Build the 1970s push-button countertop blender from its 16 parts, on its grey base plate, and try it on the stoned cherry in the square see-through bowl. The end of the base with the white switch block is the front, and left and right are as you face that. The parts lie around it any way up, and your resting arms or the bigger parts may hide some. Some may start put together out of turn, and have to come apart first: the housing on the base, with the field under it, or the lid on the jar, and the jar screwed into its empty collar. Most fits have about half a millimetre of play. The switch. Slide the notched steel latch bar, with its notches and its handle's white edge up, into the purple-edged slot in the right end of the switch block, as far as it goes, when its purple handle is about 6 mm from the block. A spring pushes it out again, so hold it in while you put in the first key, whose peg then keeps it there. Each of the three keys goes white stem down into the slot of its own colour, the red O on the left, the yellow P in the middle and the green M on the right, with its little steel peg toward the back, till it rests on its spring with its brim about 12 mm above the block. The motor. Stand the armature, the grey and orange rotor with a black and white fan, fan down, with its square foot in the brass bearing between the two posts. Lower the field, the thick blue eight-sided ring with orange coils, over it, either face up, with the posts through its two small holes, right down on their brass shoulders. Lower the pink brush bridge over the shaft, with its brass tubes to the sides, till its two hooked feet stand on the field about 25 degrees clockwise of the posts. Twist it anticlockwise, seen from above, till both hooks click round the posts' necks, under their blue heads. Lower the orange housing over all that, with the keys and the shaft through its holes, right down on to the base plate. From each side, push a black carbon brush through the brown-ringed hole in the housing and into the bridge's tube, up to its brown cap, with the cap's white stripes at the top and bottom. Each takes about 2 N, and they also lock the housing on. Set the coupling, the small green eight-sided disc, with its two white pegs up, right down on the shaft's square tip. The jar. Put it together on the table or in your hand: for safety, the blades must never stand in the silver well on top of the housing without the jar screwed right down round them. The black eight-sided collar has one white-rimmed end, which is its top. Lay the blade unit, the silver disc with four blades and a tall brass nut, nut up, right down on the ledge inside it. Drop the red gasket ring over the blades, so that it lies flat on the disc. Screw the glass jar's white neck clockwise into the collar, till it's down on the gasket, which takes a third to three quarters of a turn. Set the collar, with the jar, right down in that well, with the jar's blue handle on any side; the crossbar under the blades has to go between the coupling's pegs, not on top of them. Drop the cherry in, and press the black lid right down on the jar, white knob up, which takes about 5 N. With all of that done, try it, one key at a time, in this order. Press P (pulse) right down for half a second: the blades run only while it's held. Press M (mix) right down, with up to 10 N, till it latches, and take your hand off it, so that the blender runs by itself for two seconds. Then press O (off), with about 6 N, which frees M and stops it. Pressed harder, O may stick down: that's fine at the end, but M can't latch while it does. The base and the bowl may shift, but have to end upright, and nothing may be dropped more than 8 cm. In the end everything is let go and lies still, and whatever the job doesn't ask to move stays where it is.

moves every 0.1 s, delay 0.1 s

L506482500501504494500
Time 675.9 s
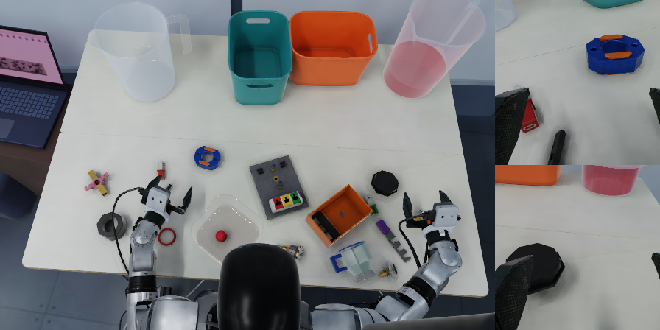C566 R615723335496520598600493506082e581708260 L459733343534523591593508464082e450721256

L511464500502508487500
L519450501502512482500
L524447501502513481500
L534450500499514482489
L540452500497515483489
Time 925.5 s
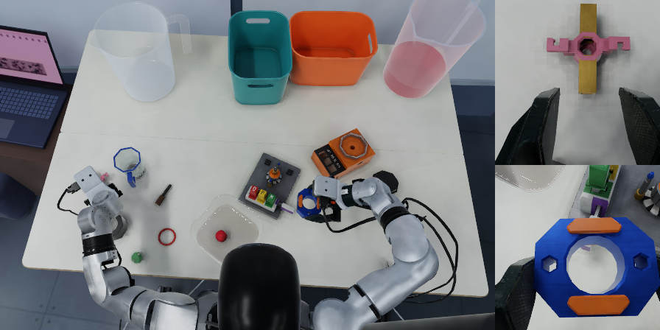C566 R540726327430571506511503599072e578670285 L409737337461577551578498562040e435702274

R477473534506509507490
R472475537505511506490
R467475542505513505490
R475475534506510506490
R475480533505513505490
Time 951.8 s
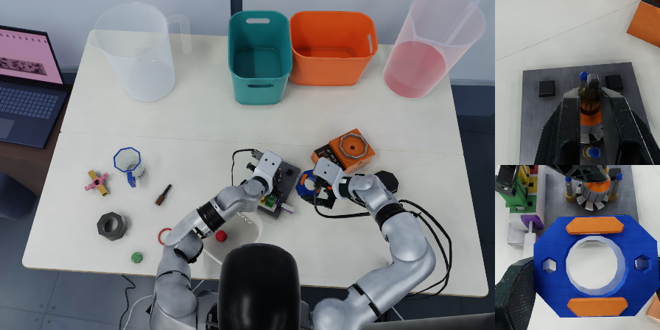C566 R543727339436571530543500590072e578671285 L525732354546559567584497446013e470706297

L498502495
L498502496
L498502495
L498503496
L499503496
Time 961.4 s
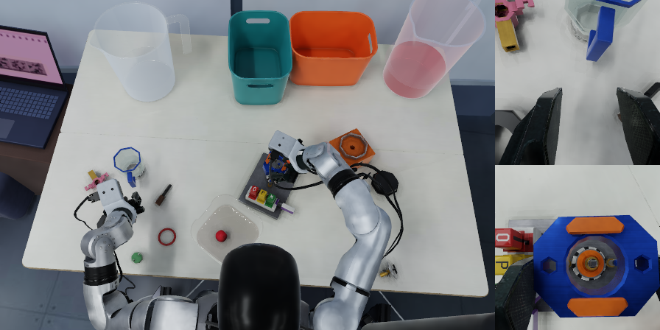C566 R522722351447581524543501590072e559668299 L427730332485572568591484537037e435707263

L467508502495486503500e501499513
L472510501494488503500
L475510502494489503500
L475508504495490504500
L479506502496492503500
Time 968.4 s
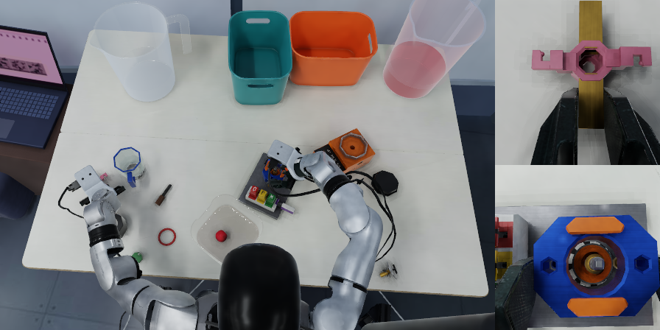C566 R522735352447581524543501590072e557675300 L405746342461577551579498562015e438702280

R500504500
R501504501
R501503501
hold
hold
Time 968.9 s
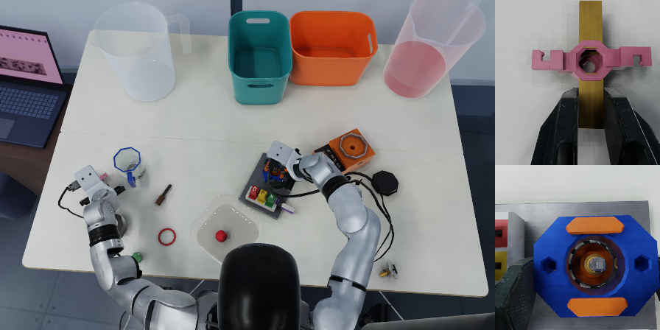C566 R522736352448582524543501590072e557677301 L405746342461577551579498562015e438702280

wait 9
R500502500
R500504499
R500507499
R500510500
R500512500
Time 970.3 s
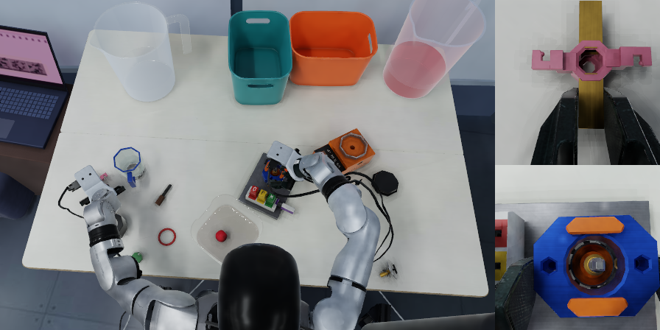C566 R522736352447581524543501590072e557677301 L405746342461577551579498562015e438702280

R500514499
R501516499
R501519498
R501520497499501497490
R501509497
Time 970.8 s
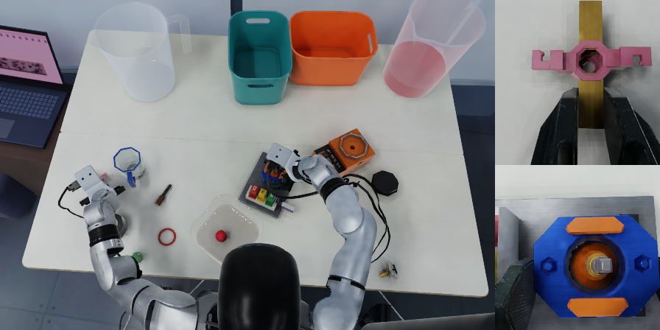C566 R522740353447581526543499590072e556680301 L405746342461577551579498562015e438702280

R501506497
R501504497
R501503497
R501503497
R501503497
R501503497
R501503497
R501503498
R501503498
R501502498
R501502498
R501502498
R501501499
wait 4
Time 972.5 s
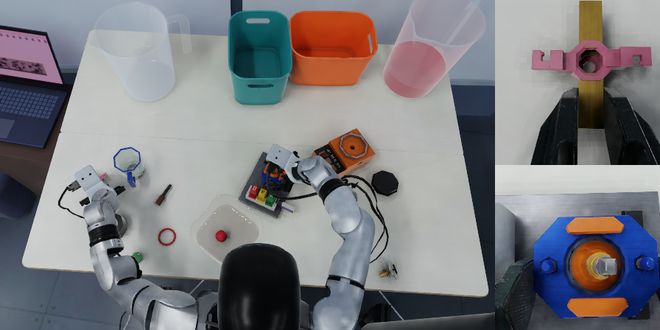C566 R522741353448581525543499590072e555681301 L405746342461577551579498562015e438702279

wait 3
R500501499499500500514 L500489499
R500501499499500500510 L500477499
R500500500500500500507 L503468500502502502490
R497495504 L499459503506501505490
R499480503503500502500 L498457505509502508490
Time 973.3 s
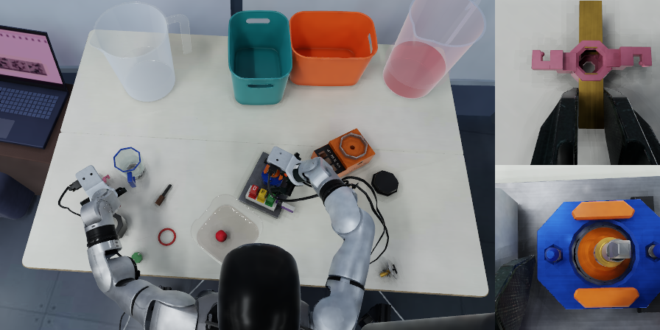C566 R523743351449583522543502590080e556681301 L407743340464580549580500560015e437702278

R502466501502500502500 L500460505509502509490
R502462498 L499464505509502509490
R498467494499498510500 L501460505511503510490
R495470491498497518500 L503457504511504511490
R493469491499497524500 L506449503514505515490
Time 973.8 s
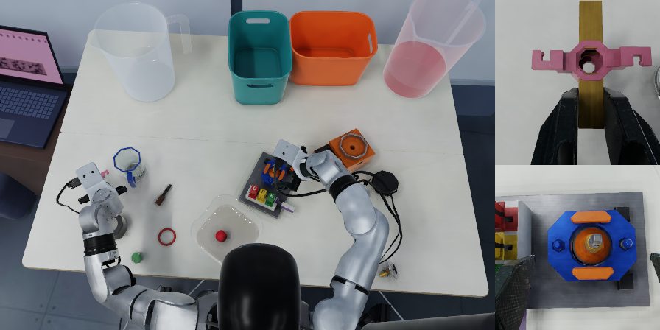C566 R525731350445580523542502591080e561674299 L409733339460572556583504555015e435703274

R491469491499497526500 L510443504516506517490
R490469490499496526493 L513441504518507519490
R492468490500497526493 L515441503518507519490
R495467489500497527490 L515443502519507519490
R497467488500497527493 L516445502519507520490
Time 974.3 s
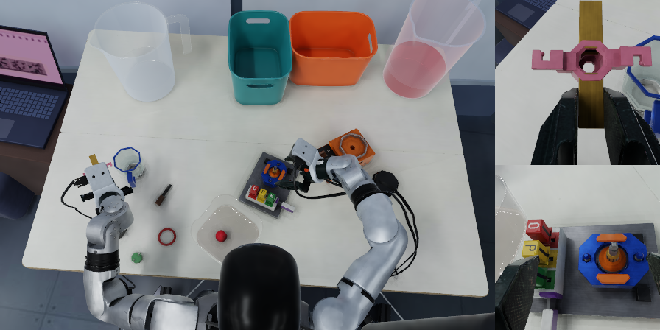C566 R525721346421558519535517592073e569675294 L416716339454552572588514546015e434704267

R498467487501497527489 L515447502519506521490
R500467486501498527492e518513485 L515449502520506521490
R503468481501499528486e521514481 L517452502519506521490
R504466479502499527490 L519455502519506520490
R501470474503499526485 L521457502519506520490
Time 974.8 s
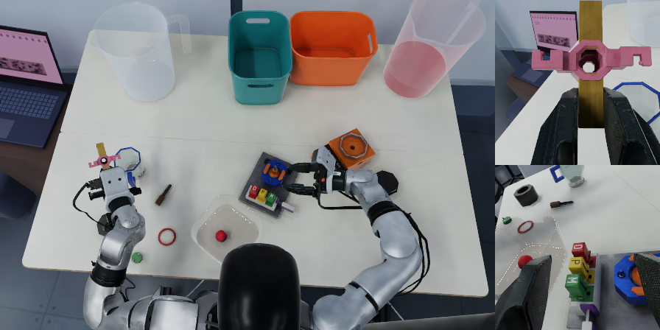C566 R528712338405528517525529592055e577680287 L424701339453522586587527540015e433704262

R498476470502499526489 L521460501519506521490
R488485472500500524494 L522463501518506521490
R479490477499501521500 L523464501519507521490
R483491489499501514500e503516493 L524466501519507521490
R491491497500501509500e502513494 L524468500519507521490
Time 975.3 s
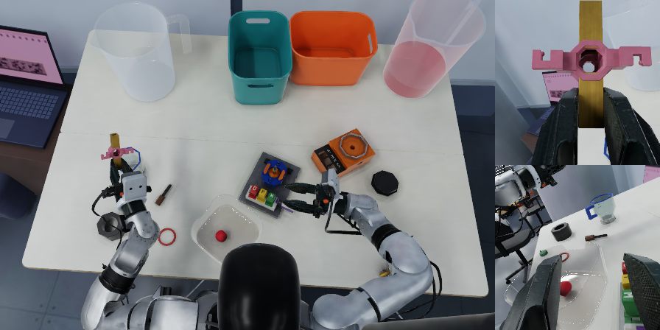C566 R524709326401499517515535592043e582684280 L433691340460492591582542540015e432704260

R497490502502501504500 L526470500518507521490
R497492502 L525474499517507521490
R498495501 L525476499517506521490
R499497500 L526476499518507521490
R499498499 L527478499518507520490
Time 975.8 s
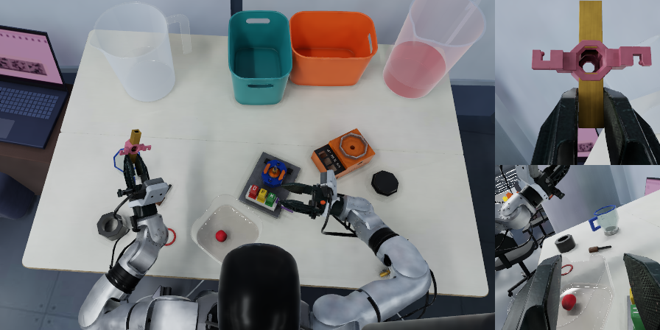C566 R523707326402493518515535592043e583687279 L443684340476464590572555542015e432703261

L527481498518507520490
L527483498517507521490
L527485498517507521490
Re501506496 L527487497516507521490
Re501507496 L527488497516508521490
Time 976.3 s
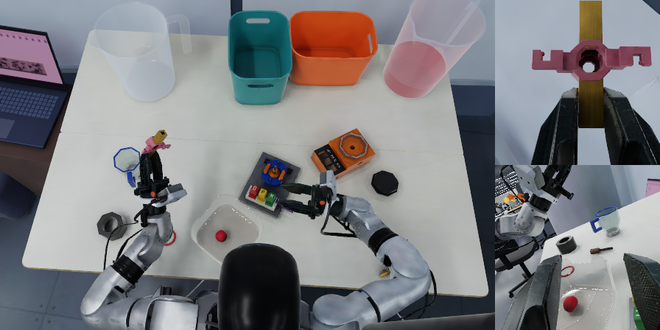C566 R523706326402493518514535592043e583687279 L454680341497442581559565548015e433703265

L527491496516508521490
R499497501 L528492496516508521490
L527494496515508521490
L527496496514508520490
L526498496514508520490
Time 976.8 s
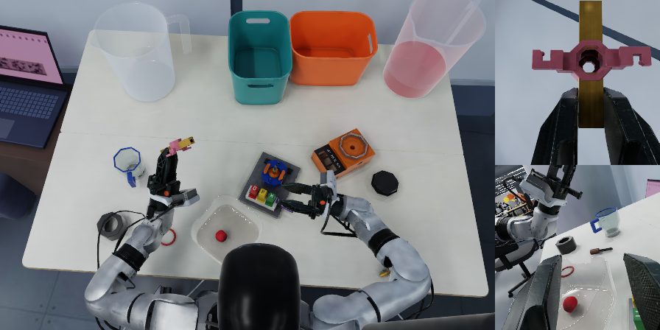C566 R523706326402493518514535593043e583689278 L465679340524430567543570557015e434702271

L526498496514508519490
L526500496513508520490
L525502496513508520490
L525503495513508520490
Re500506497 L524504495513508519490
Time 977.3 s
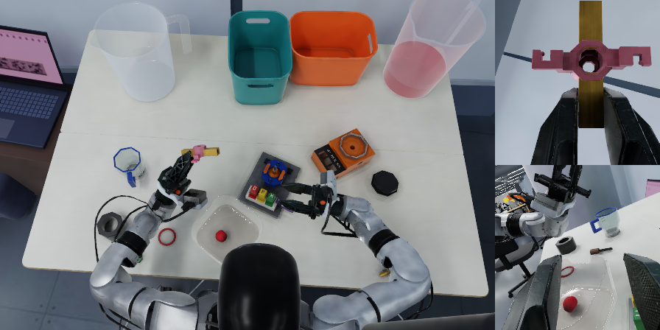C566 R523706326402493518514535593043e583689278 L477681340552431551529570566015e436701277

Re500507497 L524505495512509519490
L523505495512509519490
R500497502 L523506495512509519490
L523507495512509519490
L522508494511509519490
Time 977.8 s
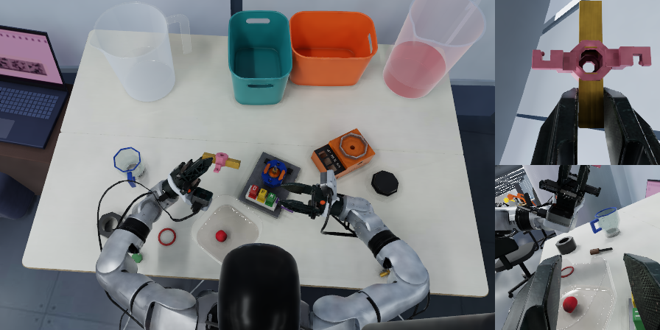C566 R523706326402493518514535593043e583690277 L488686338576443531517564575015e439699283

L522509494511509519490
L522509494511509519490
L521509494511510519490
L520510493511510518490
L520511493510510518490
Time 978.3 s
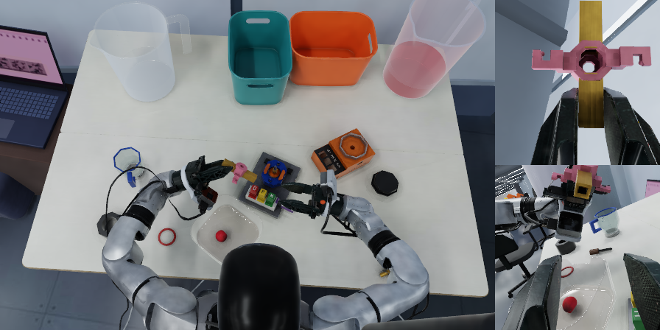C566 R523706326402493518514535593043e583690277 L498692335593464512510554583015e442696289

L520512492511510518490
L520511492511510518490
L519510493510510516490
L516508494509509514490
L512506495508507512490
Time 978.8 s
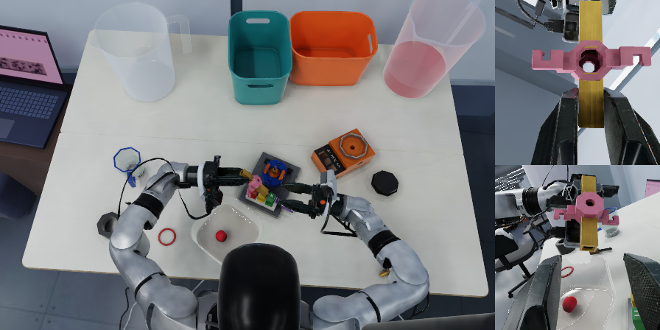C566 R523706326402493518514535592043e583691277 L508700331599492492510543590015e446692294

Re500505497 L506501497505504507490
Re500506497 L506498498504504504490
L507496498504504503490
R500498501 L507496498504504504490
L505497498504503504490
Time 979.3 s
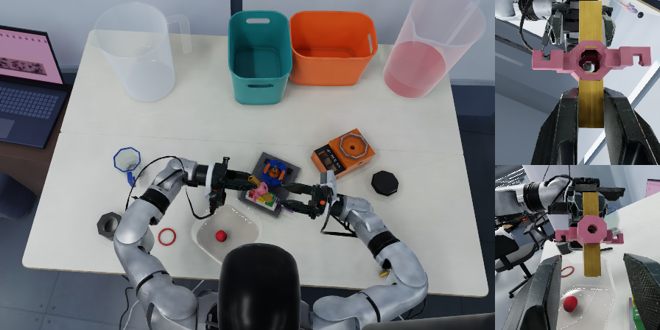C566 R523706326402493518514536592043e583692276 L511703330599502486512539591015e448691296

L506497498504503503490
L508496498504504503490
L507494498504503502490
L503493500503502501490e501490504
L500493501e500491502
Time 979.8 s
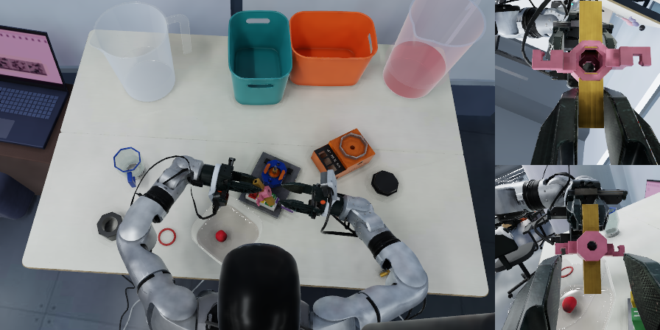C566 R523706326402493518515535593043e583692276 L513705328598509482514536592015e449690298

L499490502
L498491503
L498490503
L499490503
L500493502
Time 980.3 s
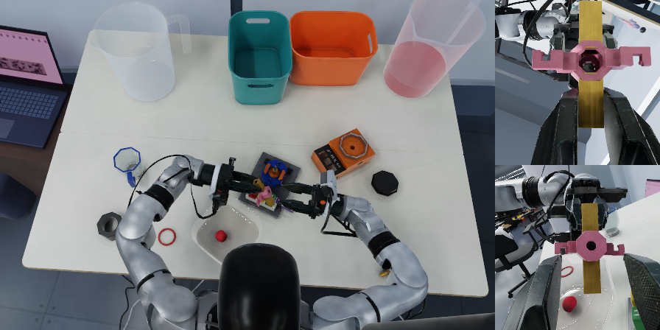C566 R523706326402493518514535592043e583692276 L513704328598509482514536592015e450689298

L500496501
hold
hold
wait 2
R493499501
R487499502
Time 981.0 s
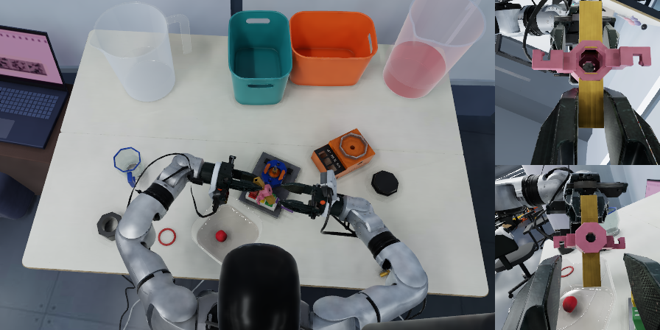C566 R522706326402493518515536592043e583692276 L514703329598508482514535593015e450688298

R485499502
R489499502
R491499501
R491499501
R491499501
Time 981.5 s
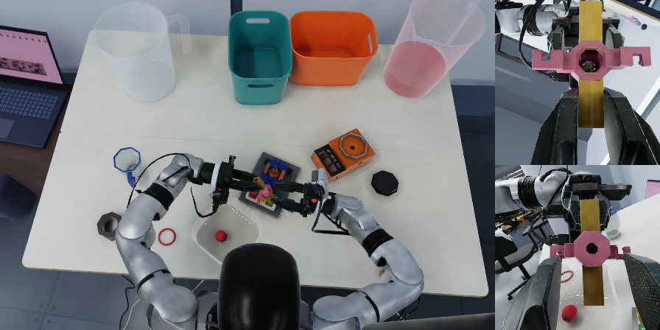C566 R518706327402493518515536592043e582693278 L514703329598508482514535593015e450688298

R493499501
R493499501
R492499501
R494499501
R497499500
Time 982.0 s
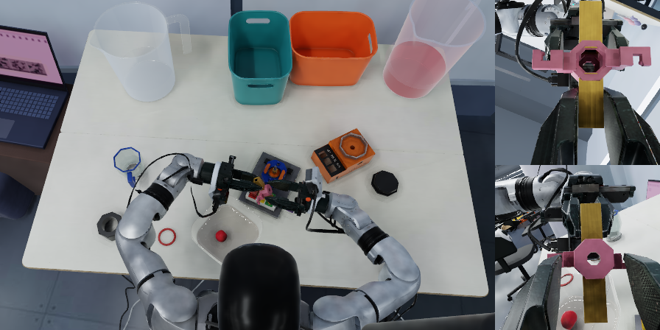C566 R515706327402493518515536592043e581694279 L514703329598508482514535593015e450688298

R499499500500500500467
R499499500500499500467
R499499500500499500480
R499499500500499500485
R500499499500500500485
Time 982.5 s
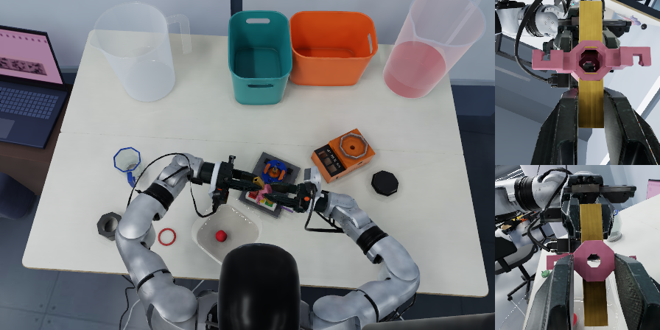C566 R514706328402493518515536592026e580694280 L513703329598508482514535593015e450688298

R500499499500500500485
R500499499
R500500500
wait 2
L500501500500500500514
L500501500500500500511
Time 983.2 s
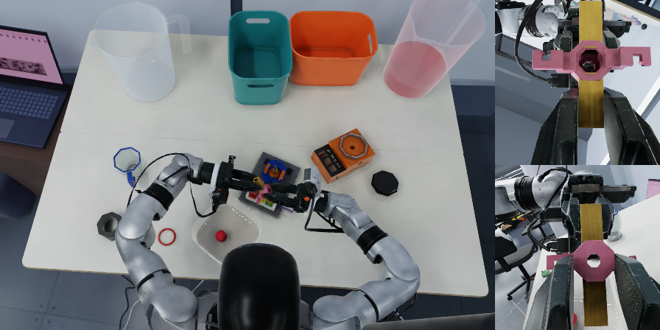C566 R514706328402493518515536592026e580694280 L513703329598508482514535593016e450688298

L500501500500500500508
hold
R500498501
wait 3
L491500501
L481499502
L474498503496498501500
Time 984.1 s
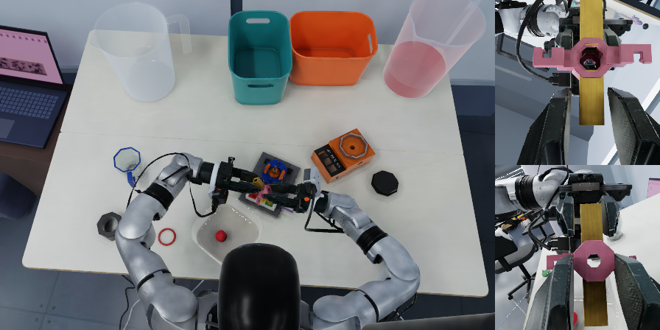C566 R514706327402493518514536592026e580694280 L512703329598508481515535592025e449688298

L472499504492496501500
R502501507500503493490 L480499501486493501500
R503501513499507486490 L488500499482491501500
R505505517497509481490 L494500496479490502507
R506510517496510480490 L497500496479491501507
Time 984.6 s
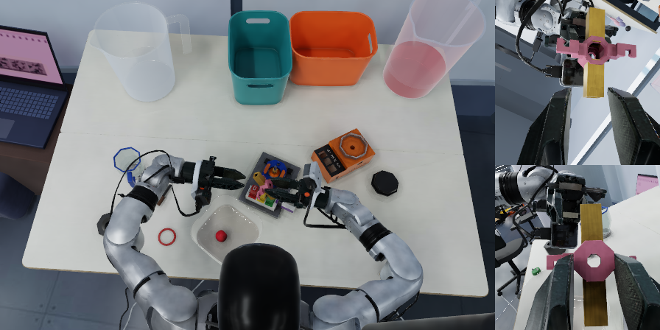C566 R515705331403502523523534591026e581691280 L503702330599508489505549587026e444686295

R506513517495510480490 L498501496479491501510
R507513518495510479490 L498502496479490501507
R507513518495510479490 L497502496478490502510
R509514517495510478490 L497502496478490502507
R509514517495511479490 L498502496479490502509
